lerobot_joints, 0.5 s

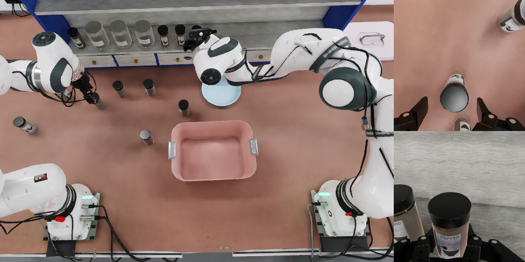R joints 22 52 30 -81 -115 136 114, 683 23 159, 88 14 -45, 16 -99 0, 44. L joints 17 0 -24 -150 -1 150 -120, 434 474 105, 0 -1 -100, 92 40 0, 72. Camera -88 27 1045, 35 0 -94, -1 -100 -1
{"right_j1.pos": 22.0, "right_j2.pos": 52.4, "right_j3.pos": 30.4, "right_j4.pos": -81.0, "right_j5.pos": -115.1, "right_j6.pos": 136.0, "right_j7.pos": 113.6, "right_grip.pos": 49, "left_j1.pos": 17.3, "left_j2.pos": -0.5, "left_j3.pos": -24.3, "left_j4.pos": -149.6, "left_j5.pos": -0.9, "left_j6.pos": 149.5, "left_j7.pos": -119.9, "left_grip.pos": 81}

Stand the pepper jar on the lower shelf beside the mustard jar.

{"right_j1.pos": 22.0, "right_j2.pos": 52.4, "right_j3.pos": 30.3, "right_j4.pos": -81.0, "right_j5.pos": -115.1, "right_j6.pos": 136.0, "right_j7.pos": 113.6, "right_grip.pos": 70, "left_j1.pos": 17.4, "left_j2.pos": 0.3, "left_j3.pos": -24.3, "left_j4.pos": -149.7, "left_j5.pos": -0.1, "left_j6.pos": 150.4, "left_j7.pos": -120.2, "left_grip.pos": 81}
